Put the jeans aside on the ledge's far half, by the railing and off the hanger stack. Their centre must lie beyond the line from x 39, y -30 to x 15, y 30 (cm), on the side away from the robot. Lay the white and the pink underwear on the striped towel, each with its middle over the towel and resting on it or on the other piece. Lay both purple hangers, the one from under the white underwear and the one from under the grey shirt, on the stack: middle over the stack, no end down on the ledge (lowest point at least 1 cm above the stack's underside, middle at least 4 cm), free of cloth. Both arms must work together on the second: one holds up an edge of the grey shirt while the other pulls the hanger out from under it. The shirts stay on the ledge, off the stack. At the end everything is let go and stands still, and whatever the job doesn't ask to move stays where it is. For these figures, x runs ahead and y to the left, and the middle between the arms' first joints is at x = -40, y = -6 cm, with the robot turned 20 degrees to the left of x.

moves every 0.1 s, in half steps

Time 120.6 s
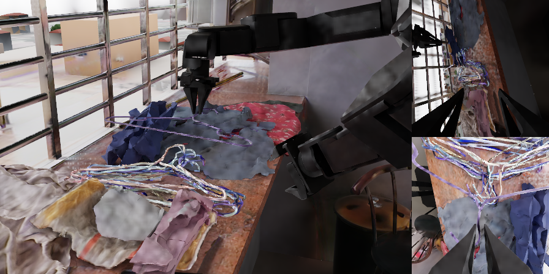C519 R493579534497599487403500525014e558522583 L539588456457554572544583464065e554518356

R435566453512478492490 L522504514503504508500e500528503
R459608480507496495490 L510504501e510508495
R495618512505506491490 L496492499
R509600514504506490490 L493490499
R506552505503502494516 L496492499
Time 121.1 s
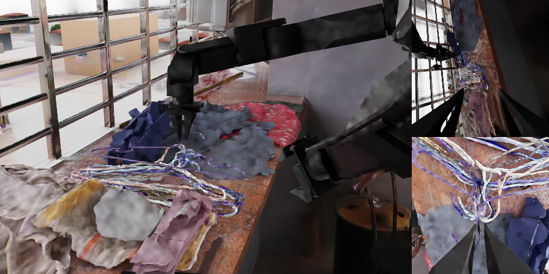C519 R485595530499599490402501519015e548524566 L541589457457553573542583464065e554522357

R503522494501502496516 L496492499
R505514494501500496514 L496492499
R504514498 L497494500
R505514497 L497494500
R505516497 L497496500
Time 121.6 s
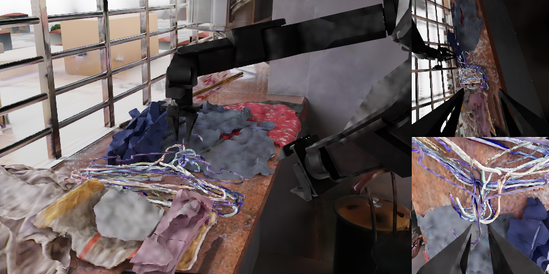C519 R485596530500600490402502519028e548525565 L541589457457553573542583464065e554522357

R505512497 L499498499
R505510497
R504510498
R504508498
R501504501
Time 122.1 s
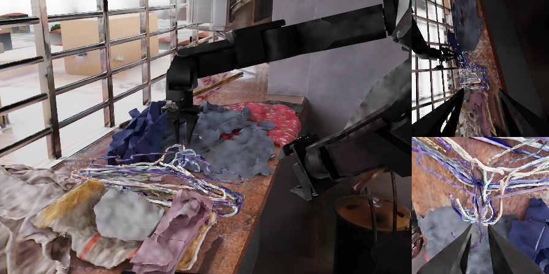C519 R486597529501600491402503519028e548525564 L541588457457553573542583464065e554522357

hold
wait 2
R500482500
R499464501
R506430511497504506500
R510402525496510510500
